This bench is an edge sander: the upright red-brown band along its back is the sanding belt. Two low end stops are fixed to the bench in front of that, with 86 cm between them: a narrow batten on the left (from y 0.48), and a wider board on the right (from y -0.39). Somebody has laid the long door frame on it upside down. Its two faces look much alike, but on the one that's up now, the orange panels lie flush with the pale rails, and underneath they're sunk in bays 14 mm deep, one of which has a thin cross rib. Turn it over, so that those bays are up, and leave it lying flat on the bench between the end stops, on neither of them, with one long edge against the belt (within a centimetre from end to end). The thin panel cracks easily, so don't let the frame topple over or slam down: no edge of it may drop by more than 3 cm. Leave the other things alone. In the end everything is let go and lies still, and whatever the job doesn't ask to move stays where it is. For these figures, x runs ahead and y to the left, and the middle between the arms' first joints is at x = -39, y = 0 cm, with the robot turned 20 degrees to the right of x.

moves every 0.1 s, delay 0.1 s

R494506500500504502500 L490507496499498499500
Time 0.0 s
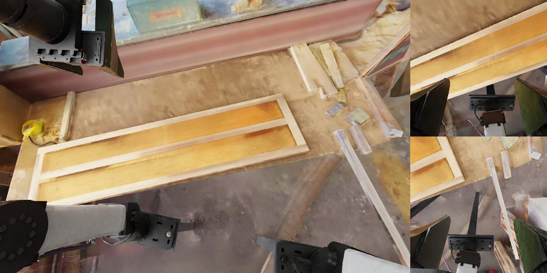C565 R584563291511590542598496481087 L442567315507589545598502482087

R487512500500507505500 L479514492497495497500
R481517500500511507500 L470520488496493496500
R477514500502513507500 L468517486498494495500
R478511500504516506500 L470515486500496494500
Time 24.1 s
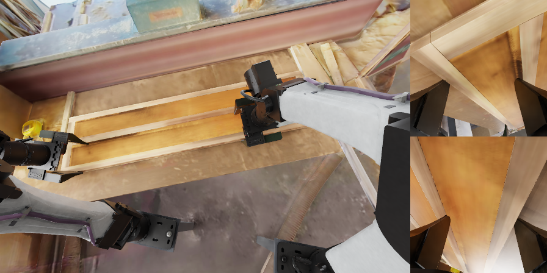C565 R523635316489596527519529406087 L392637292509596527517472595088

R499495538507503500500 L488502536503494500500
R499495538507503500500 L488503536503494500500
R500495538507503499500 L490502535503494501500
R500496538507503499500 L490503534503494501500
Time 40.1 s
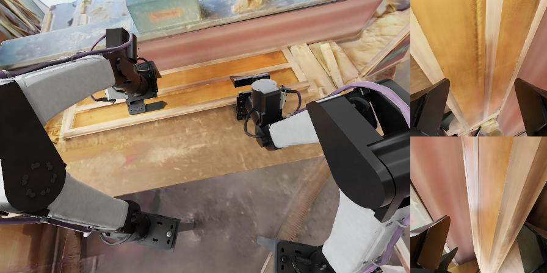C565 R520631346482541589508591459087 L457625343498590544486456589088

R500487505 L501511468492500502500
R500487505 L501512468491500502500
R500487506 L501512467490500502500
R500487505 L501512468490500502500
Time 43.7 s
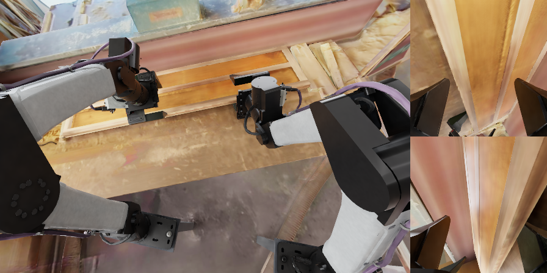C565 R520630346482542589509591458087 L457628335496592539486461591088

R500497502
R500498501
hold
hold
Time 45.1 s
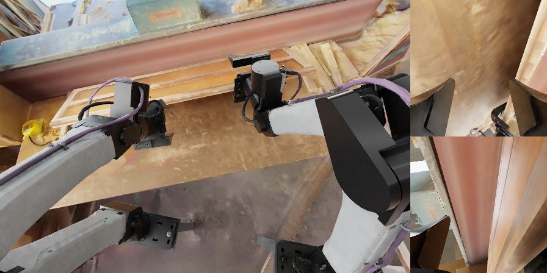C565 R518617355481529594506596471087 L464629315497582557492443582074

R499511508489499498500 L503474518530493505500
R499513507488499497500 L501474523529493504500
R499515505486499497500 L499473528528492503500
R499511507487499497500 L499472531527493502500
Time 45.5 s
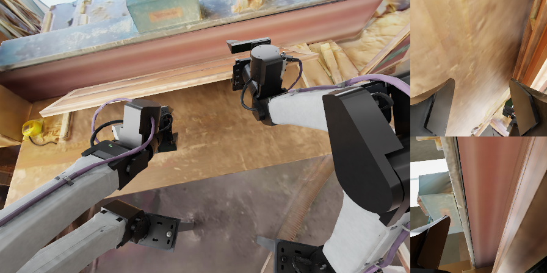C565 R517609360481526595505597475087 L467627315494569572496427569074

R499508510489499498500 L501471533527494502500
R499506511490499499500 L501473533526494502500
R499508511491499500500 L502476534525495503500
R497513511490499499500 L503474535525496503500
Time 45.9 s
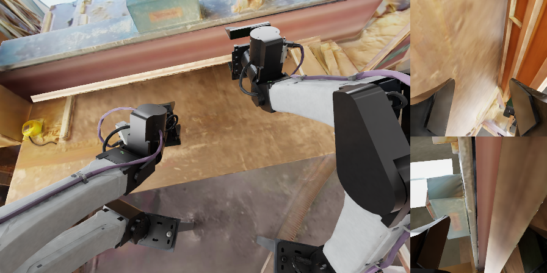C565 R516601366482525595506597476087 L469626321492555583495417555074

R496523511488498498500 L503472539525496503500
R496534511485498497500 L504470541525496502500
R495549510482498496500 L504470543525496502500
R494560511480498496500 L503468545525497501500
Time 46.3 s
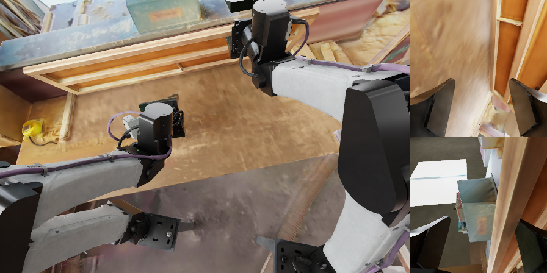C565 R516587371482516597503599485087 L471627330490544589498410544074

R494562513480498496500 L503464548526497501505
R494562513481497496500 L503459551526497500505
R494561511481497496500 L502459551526497500506
R494560510482497496500 L500462548524497500500
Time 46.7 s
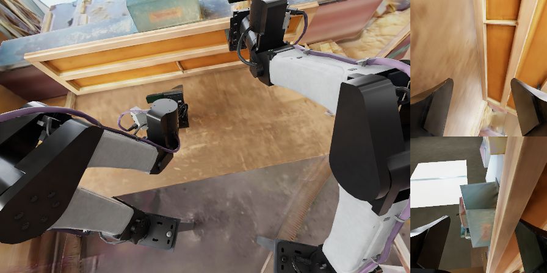C565 R515585376483516597503599484087 L474627340490533594501406534078

R493559509482497496500 L500467545522497500506
R493557509483497496500 L500470543520498500505
R493556509484497497500 L499473541519499500505
R493555508484497497500 L499475538517499501500
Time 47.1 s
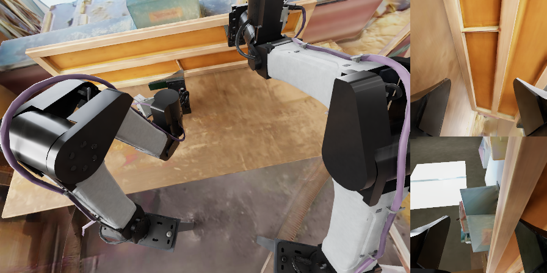C565 R515584380483517597503598483087 L474624352488521597500402521085

R493556505484497497500 L498478527514499501500
R493555505484497497500 L499479524513500501500
R493554506485497497500 L498482522512500501500
R493553506485497497500 L497485522511499501500
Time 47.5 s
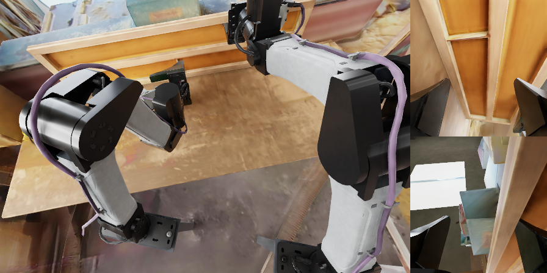C565 R515584382483518597503598482087 L474622360487514598501401514086

R493553505485497497500 L497486520510499501500
R493553504485496497500 L497485518510500501500
R493552504486496497500 L497485518510500501500
R492551504486496497500 L496486517509499501500
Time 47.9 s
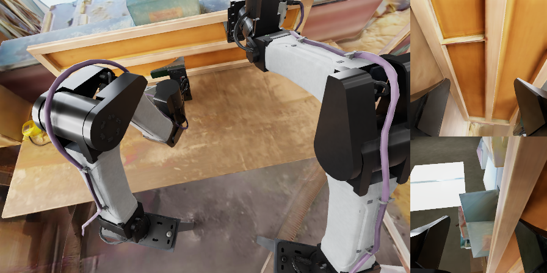C565 R515584384483519597503598481087 L474622364487511599501401512086

R493551504486496497500 L497487517509499501500
R492551504486496497500 L497487517509500501500
R492551503486496497500 L496488514508500501500
R493551502486496498500 L495488511508499501500
